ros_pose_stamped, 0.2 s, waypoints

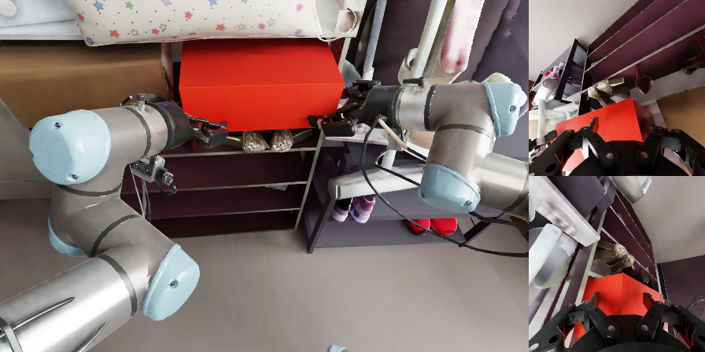R 557 -189 707, 60 65 -47, -76 64 -9, 88. L 543 48 705, 74 -42 -53, 55 83 11, 88. Camera 76 0 1121, 59 -10 -80, -11 -99 5
right_pose: {position: {x: 0.5570, y: -0.1890, z: 0.7072}, orientation: {x: -0.384, y: 0.766, z: 0.182, w: 0.483}}
right_gripper: {position: 0.0876}
left_pose: {position: {x: 0.5426, y: 0.0485, z: 0.7048}, orientation: {x: 0.275, y: 0.829, z: -0.094, w: 0.478}}
left_gripper: {position: 0.0876}

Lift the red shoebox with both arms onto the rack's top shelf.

right_pose: {position: {x: 0.5603, y: -0.1852, z: 0.7092}, orientation: {x: -0.389, y: 0.762, z: 0.183, w: 0.484}}
right_gripper: {position: 0.0875}
left_pose: {position: {x: 0.5453, y: 0.0443, z: 0.7038}, orientation: {x: 0.279, y: 0.828, z: -0.097, w: 0.477}}
